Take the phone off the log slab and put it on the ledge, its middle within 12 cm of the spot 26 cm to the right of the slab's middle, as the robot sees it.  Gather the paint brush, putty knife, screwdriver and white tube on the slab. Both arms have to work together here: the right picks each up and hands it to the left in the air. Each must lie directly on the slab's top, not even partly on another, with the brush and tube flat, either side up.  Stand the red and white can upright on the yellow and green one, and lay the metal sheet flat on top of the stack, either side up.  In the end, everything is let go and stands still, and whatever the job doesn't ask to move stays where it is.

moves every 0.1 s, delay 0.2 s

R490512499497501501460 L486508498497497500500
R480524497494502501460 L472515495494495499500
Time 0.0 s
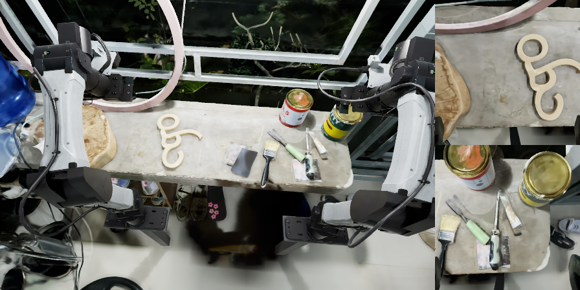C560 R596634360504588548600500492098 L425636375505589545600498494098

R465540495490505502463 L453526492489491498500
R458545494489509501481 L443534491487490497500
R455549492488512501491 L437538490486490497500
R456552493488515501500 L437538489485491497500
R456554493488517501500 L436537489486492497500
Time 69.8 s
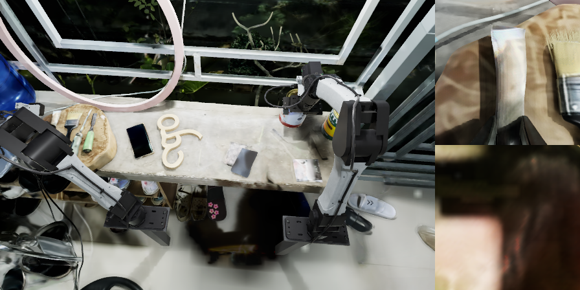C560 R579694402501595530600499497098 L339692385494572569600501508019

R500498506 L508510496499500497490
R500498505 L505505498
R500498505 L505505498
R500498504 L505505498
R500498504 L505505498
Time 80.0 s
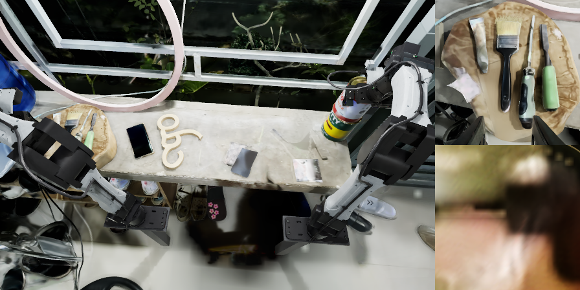C560 R621662386504594534600499492098 L358651359496583556599498511036

hold
hold
hold
R500501501500500500514
hold
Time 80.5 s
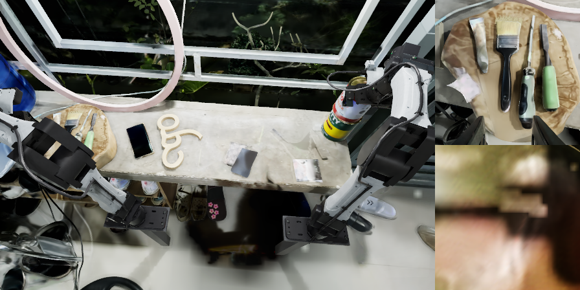C560 R620662386504594535600499492098 L358651359496583556599498511036

hold
R501507499
R501517499494500501500
R501519491494500501500
R500518482494500501500
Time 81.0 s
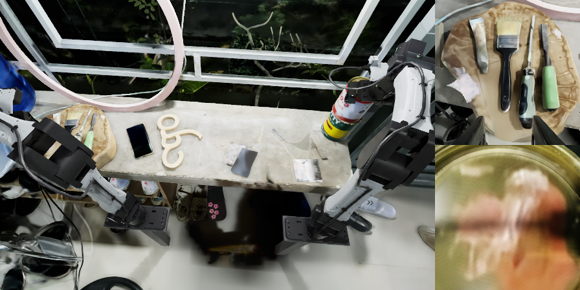C560 R620657386505591541600498493098 L358651359496583556599498511036

R496521467494504501500
R493519454496508501500
R483523455499521500500
R476532461500534500500
R470544463498545502500
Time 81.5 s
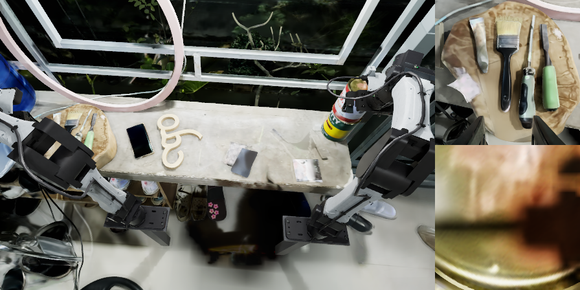C560 R615662375507591542599499485098 L358651359496583556599498511036

R470550463497551503500
R474549462498556502500
R478546462499558500500
R480544462501560498500
R482542464502561497500
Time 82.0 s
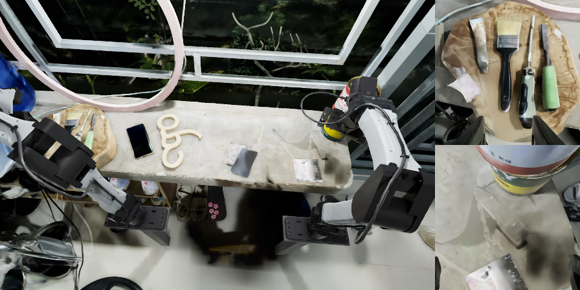C560 R598676365520592534583503444098 L358651359496583556599498511036

R483540464504561495500
R483541463503560494500
R487541465502555494500
R491536469503550493500
R497526475504540492500
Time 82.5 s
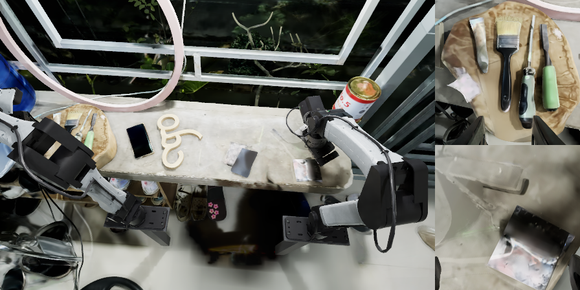C560 R583690355535592516535503406098 L358651359496583556599498511036

R501521478502531492500
R507515482501520492500
R511511485499513492500
R512509486497507491500
R512509487496504491500
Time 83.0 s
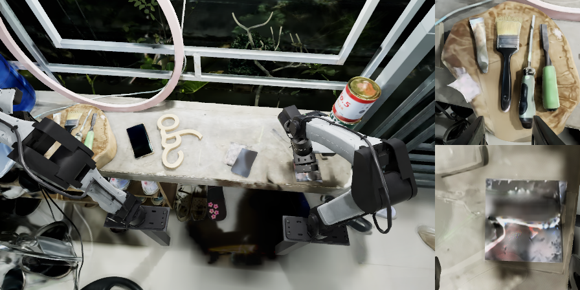C560 R578695352538592509501509400098 L358651359496583556599498511036

R512509488496502491500
R513508488495502491500
R511506490496501493500
R507503495498500495500
R504501498
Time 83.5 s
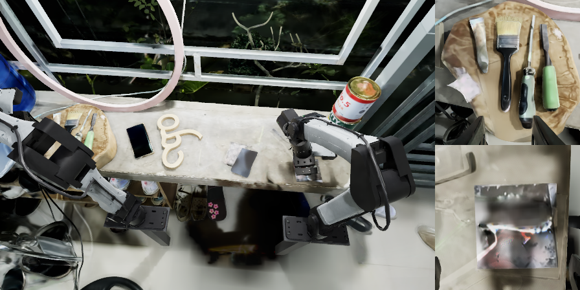C560 R581697349543590505497506400098 L358651359496583556599498511036

R502501499
hold
hold
hold
hold
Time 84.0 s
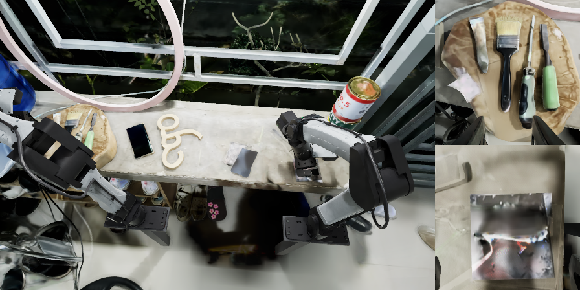C560 R582698349546589504498506400098 L358651359496583556599498511036

R501503499
R502506499
R503507499
R503507500
R502507502
R503507502
R505508501
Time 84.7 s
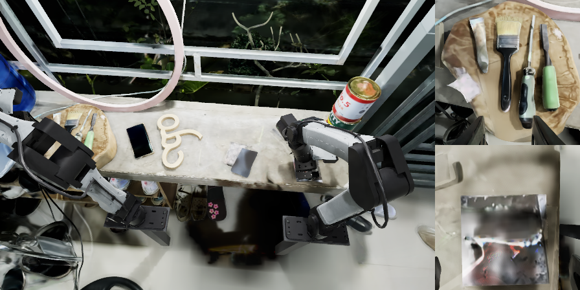C560 R582700347546589503498505400098 L358651359496583556599498511036

R505507501
R505507501
R504507502
R505508502
R504507502
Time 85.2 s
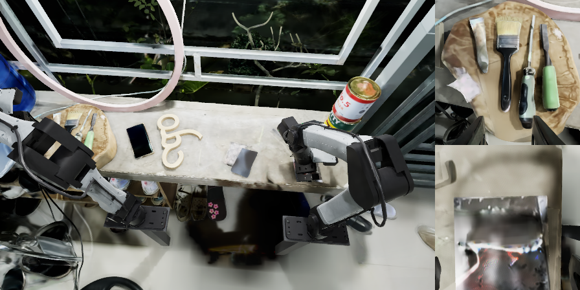C560 R583703347546589503498505400098 L358651359496583556599498511036

R504507502
R504507502
R504506502
R503506502
R503507503
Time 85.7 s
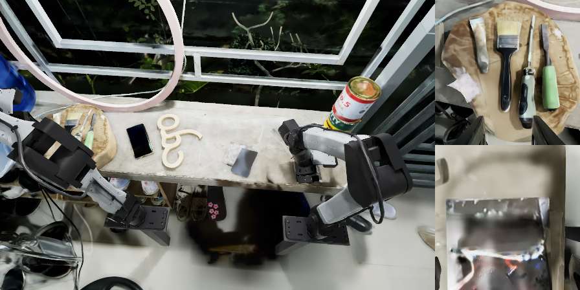C560 R584706346546589503498505400098 L358651359496583556599498511036

R502508503
R502507503
R502507503
R502507503
R502505503
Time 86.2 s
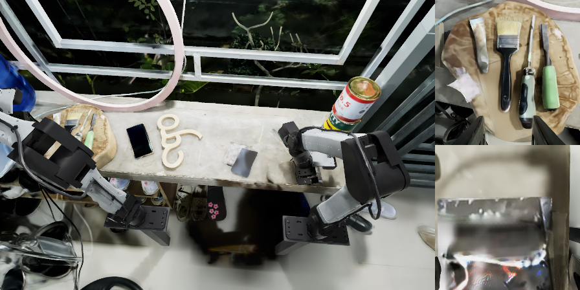C560 R585709346546589503498505400098 L358651359496583556599498511036

R502502503
R502501503
R502501503
R502501503
R502501503
R500500500
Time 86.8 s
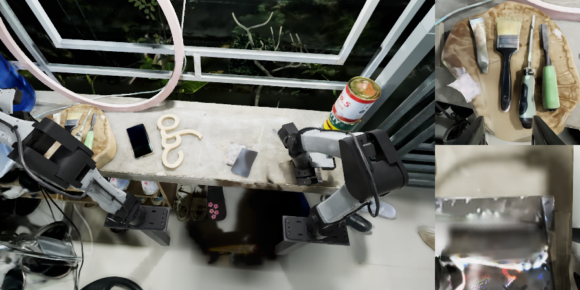C560 R585710346546589503498504400098 L358651359496583556599498511036

R500500500500500500500
R500499500
R499498500
R499497500
R499497501
R499497505
R499498508
R499497508
R499497507
R499497506
R499497506
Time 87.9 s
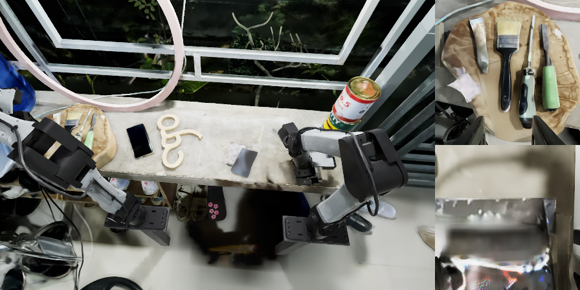C560 R585710346546589503499504400098 L358651359496583556599498511036

R499497506
R498497506
R498497506
R498498505
R499499502
hold
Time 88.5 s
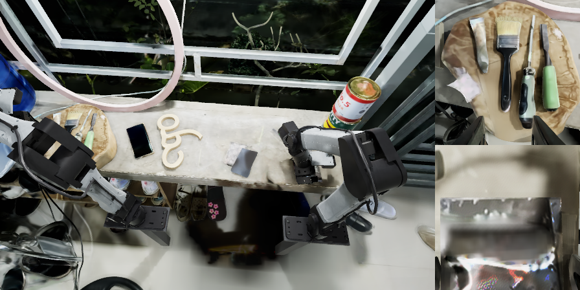C560 R585710348546589503499504400098 L358651359496583556599498511036

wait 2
R500501500
R499502503
R499503504501500501500
R499504506
R499504507
R499506506499500501500
R499507505498501501500
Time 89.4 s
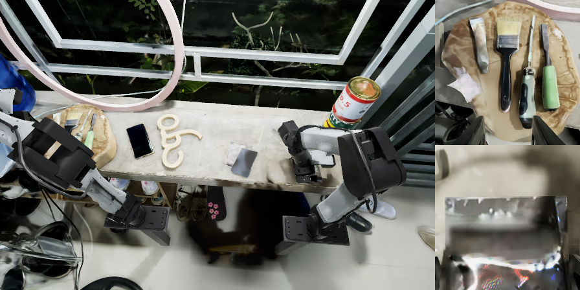C560 R585710349546589503499504400098 L358651359496583556599498511036

R499506505498501501500
R499507504498501501500
R498508504497501502500
R498508504497502502500
R498507503498502502500
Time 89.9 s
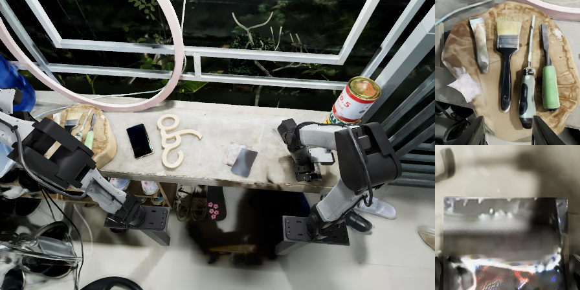C560 R585711350547588500500500400098 L358651359496583556599498511036

R497508500
R497509498499501503500
R497509497499501503500
R497509497499501503500
R497509497499501503500
R497509497499501503500
R497510497499501503500
R500500500500500500500
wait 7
R500500500500500500489
R500502500500500500489
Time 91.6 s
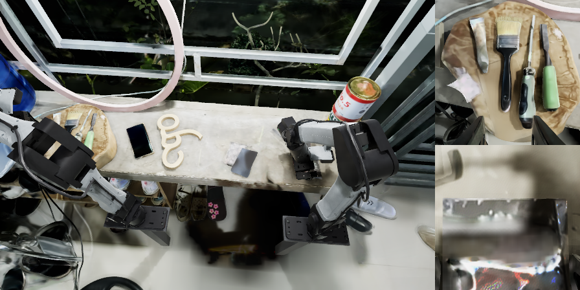C560 R585711351547588500499500400098 L358651359496583556599498511036

R500502500500500500493
R500502500500500500493
R500502500500500500493
hold
R500502500
R500503500
R500503500
R500500500
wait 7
R500489501
R501477501
R504461506501493500490
R506448510502486501490
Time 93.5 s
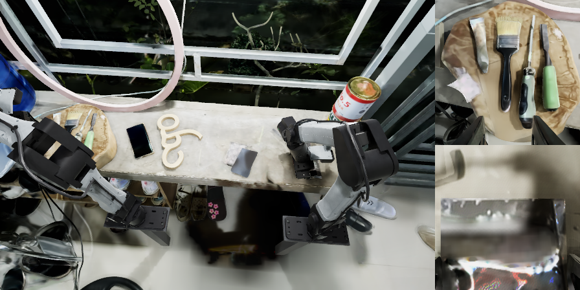C560 R585710352547588499499499400094 L358651359496583556599498511036

R510431517503475501490
R514421520502468500490
R516416520501463499490
R517416519499460498490
R515418517498458498490
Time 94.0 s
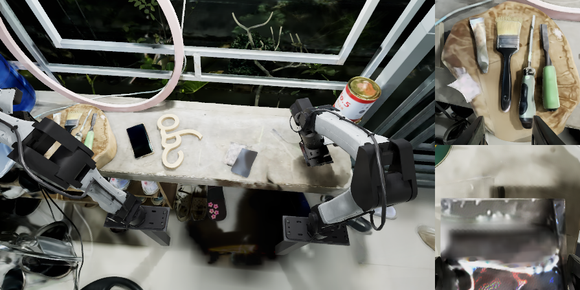C560 R590684358544589514523503403094 L358651359496583556599498511036

R513419516497456498490
R512420516497455499490
R511421517498454499490
R515438524498455499490
R518459531496456499490
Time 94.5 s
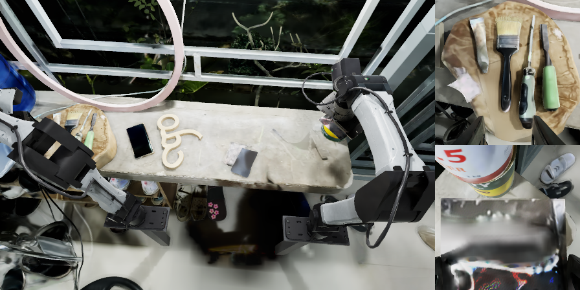C560 R599650366535588532563503423094 L358651359496583556599498511036

R521483536495458500490
R522494539496460501490
R521499539498461501490
R520498540500463501490
R514500533500468501490
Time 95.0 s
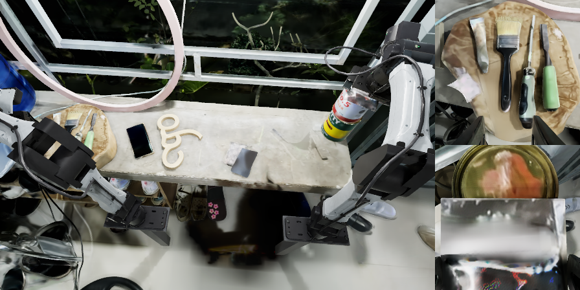C560 R615641382521589540589500455094 L358651359496583556599498511036

R509501527501472502490
R501505515502481502490
R497508505502488501490
R495507500502493501490
R494508494500496501490
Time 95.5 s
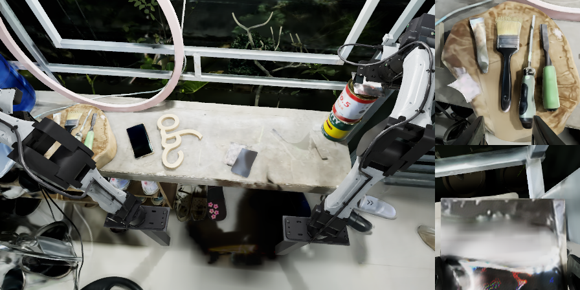C560 R622644394507589545598501482094 L358651359496583556599498511036

R494500493501497501490
R493498494501497501490
R493498494
R494498494
R494498494
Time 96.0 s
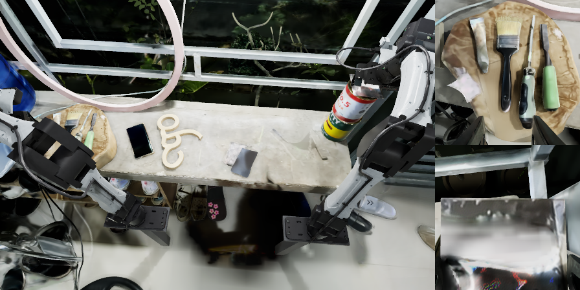C560 R622647394507589544599501483094 L358651359496583556599498511036

R493498494
R494498494
R494498495
R495498496
R496498497
R497498498
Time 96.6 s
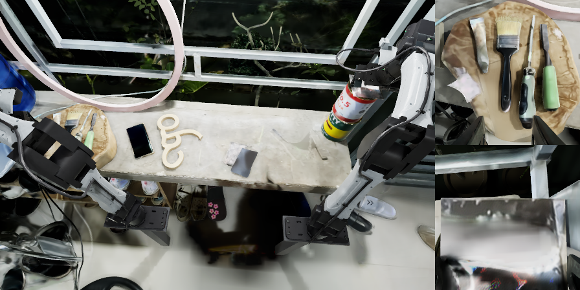C560 R622647393506589545599501485094 L358651359496583556599498511036

R498498499
R499498500
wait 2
R500498500500500500504
R500498500500500500490
R500498501500500500493
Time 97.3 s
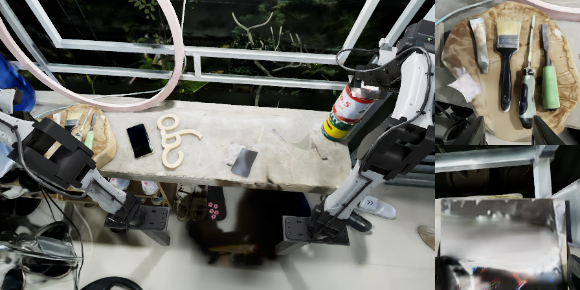C560 R621646392505589545599502486094 L358651359496583556599498511036

R501498501501500500493
R501498502501500500493
R501499502
R501499502
R501499502
R501499502
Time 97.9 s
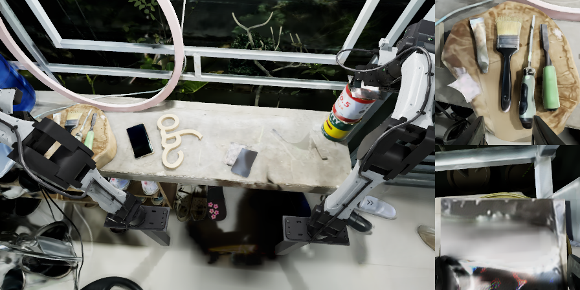C560 R620646392504590544599503486094 L358651359496583556599498511036

R502499501
R502499501500501499514
R501499501
R502499501
hold
R501502500
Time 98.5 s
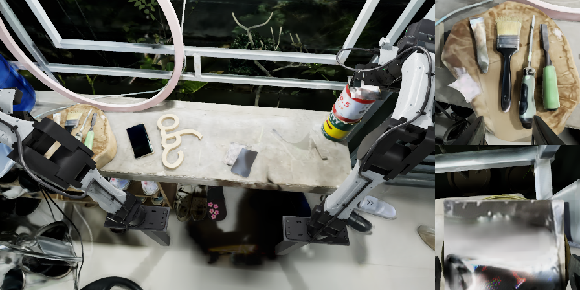C560 R621645392504589545599502486097 L358651359496583556599498511036

R501503500
R501495498
R500487497
R498483490502500500500
R498487484503501499500
R494488468505501499500
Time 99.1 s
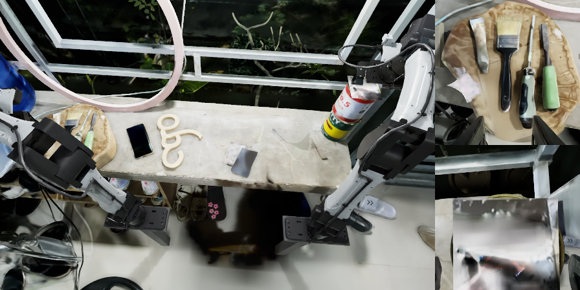C560 R620641391505588547599502486097 L358651359496583556599498511036

R490482454509501497500
R488481452511500497500
R487484457510499498500
R489494470506498500500
R491502480503497501500
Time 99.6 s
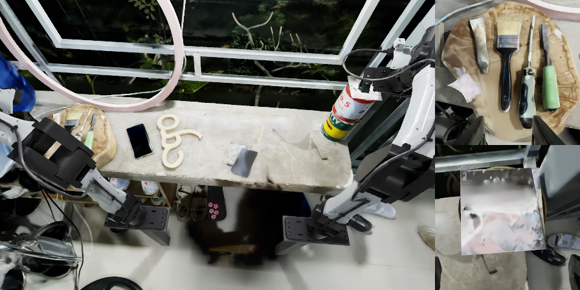C560 R618633375511582557598499482097 L358651359496583556599498511036

R494507491501497501500
R496507496500497501500
R496507498500497501500
R497506498499497501500
R497506498
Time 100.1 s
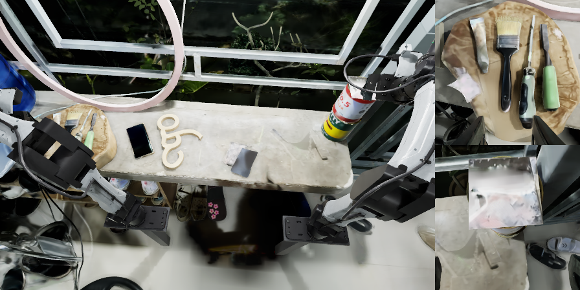C560 R616632371511580559598499482097 L358651359496583556599498511036

R497505498
R497505498
R498503498
R499501499
hold
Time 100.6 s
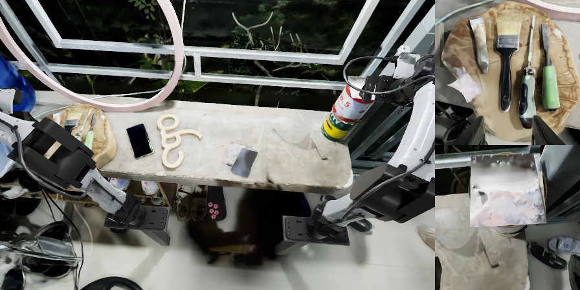C560 R616633371510580559599500484097 L358651359496583556599498511036

hold
hold
hold
hold
hold
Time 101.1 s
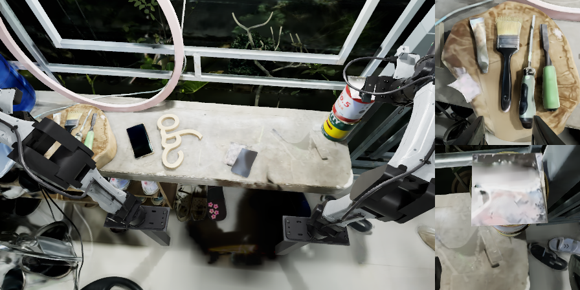C560 R616633371509580559599500484097 L358651359496583556599498511036

hold
hold
hold
hold
hold
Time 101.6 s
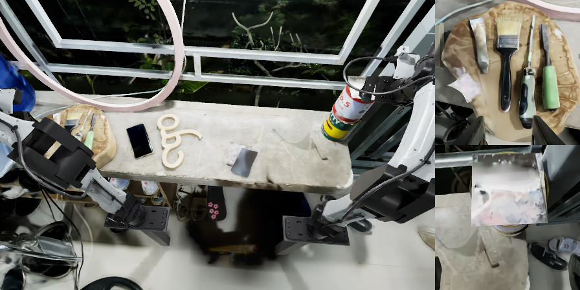C560 R616633371509580559599500484097 L358651359496583556599498511036

hold
hold
hold
hold
hold
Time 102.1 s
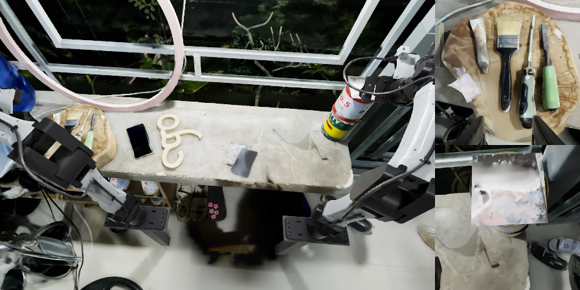C560 R616633371509580559599500484097 L358651359496583556599498511036

done
